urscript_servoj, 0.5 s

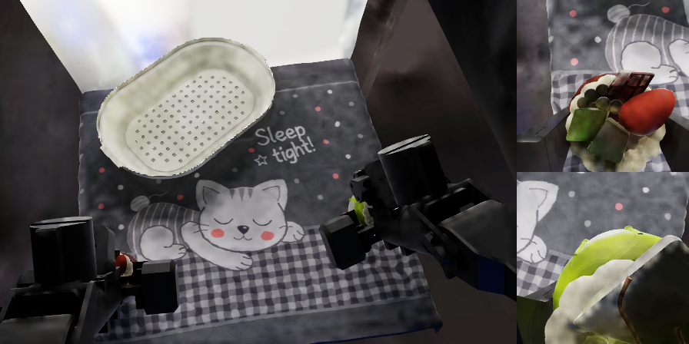R joints 15 96 61 -25 0 0, 387 -148 65, 48 12 -87, 25 -97 0, 58. L joints -5 87 52 -25 0 0, 359 218 67, 49 -4 -87, -9 -100 -1, 57. Camera 168 53 691, 45 -8 -89, -17 -99 0
servoj([0.2566, 1.6809, 1.0570, -0.4340, 0.0075, 0.0075]) # right
rq_move(84) # right
servoj([-0.0907, 1.5269, 0.9069, -0.4347, -0.0075, 0.0002]) # left
rq_move(86) # left

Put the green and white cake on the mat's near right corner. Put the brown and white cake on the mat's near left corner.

servoj([0.2633, 1.3359, 0.6524, -0.3725, 0.0004, -0.0054]) # right
rq_move(99) # right
servoj([-0.0582, 1.2886, 0.6109, -0.3753, -0.0020, 0.0083]) # left
rq_move(97) # left
